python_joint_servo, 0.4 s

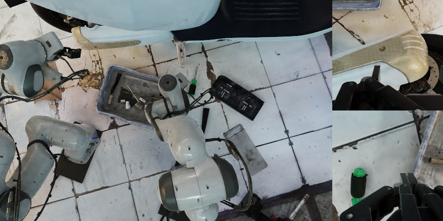R joints 23 -5 9 -154 -7 151 21, 358 -88 109, 7 -4 -100, -27 96 -6, 7. L joints 4 -63 8 -160 3 126 6, 348 367 394, 48 -1 -88, -3 100 -2, 88. Camera 118 -171 1338, 13 8 -99, 35 -94 -3
right.servo_j([0.402, -0.095, 0.165, -2.695, -0.117, 2.637, 0.369])
right.gripper.move(0.007)
left.servo_j([0.072, -1.100, 0.143, -2.790, 0.045, 2.195, 0.100])
left.gripper.move(0.088)

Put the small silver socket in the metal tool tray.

right.servo_j([0.437, 0.107, 0.211, -2.487, -0.158, 2.574, 0.489])
right.gripper.move(0.000)
